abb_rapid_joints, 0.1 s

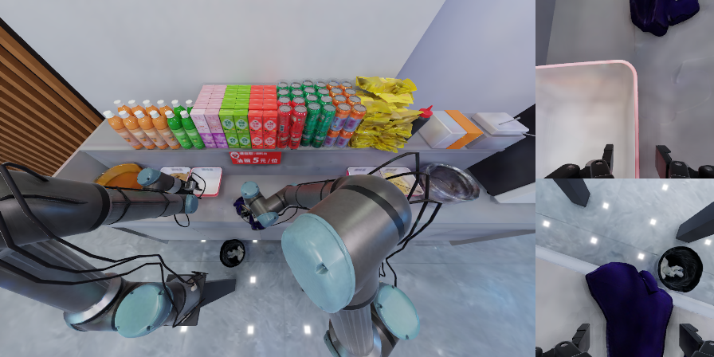R joints 125 -54 113 -148 -90 16, 374 78 26, 0 0 -100, -33 95 0, 87. L joints 89 -68 134 -169 -104 -91, 475 405 91, 22 -25 -94, -97 0 -22, 45. Camera 82 4 877, 54 0 -84, 0 -100 0
T_ROB_R: MoveAbsJ [125.3,-54.2,112.6,-148.2,-90.1,16.4], vmax, fine, tool0;
T_ROB_R: g_MoveTo 87.4;
T_ROB_L: MoveAbsJ [88.6,-68.4,134.3,-169.4,-104.5,-91.4], vmax, fine, tool0;
T_ROB_L: g_MoveTo 44.6;

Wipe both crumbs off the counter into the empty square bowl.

T_ROB_R: MoveAbsJ [125.3,-52.1,112.6,-150.3,-90.0,16.2], vmax, fine, tool0;
T_ROB_L: MoveAbsJ [87.9,-64.8,134.2,-173.0,-104.3,-92.2], vmax, fine, tool0;
T_ROB_L: g_MoveTo 45.0;
